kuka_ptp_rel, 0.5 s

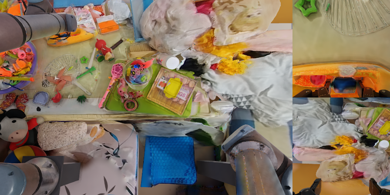R joints 45 -127 110 -95 -71 -41, 376 -478 634, 49 -2 -87, -1 100 -2, 87. L joints 85 -31 76 -140 -88 -17, 770 499 57, 9 2 -100, -22 97 0, 50. Camera 80 4 958, 31 0 -95, 0 -100 0

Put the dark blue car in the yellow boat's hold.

R: GRIP(87.6)
L: PTP_REL {A1 -0.03, A2 0.52, A3 -0.03, A4 -0.49, A5 0.00, A6 -0.03}
L: GRIP(9.4)
